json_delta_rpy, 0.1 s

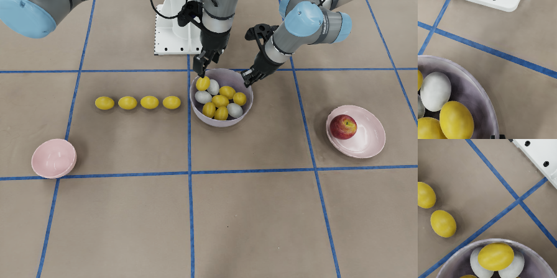R 311 55 148, -1 -8 -100, -78 63 -4, 72. L 313 193 69, -11 -26 -96, -40 89 -19, 6. Camera 851 -3 802, -42 6 -91, 5 100 5

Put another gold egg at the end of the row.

{"right": {"position": {"x": -0.1, "y": -1.6, "z": -16.9}, "rotation": {"roll": 0.7, "pitch": 0.0, "yaw": -0.3}}, "left": {"grip": 0.00}}
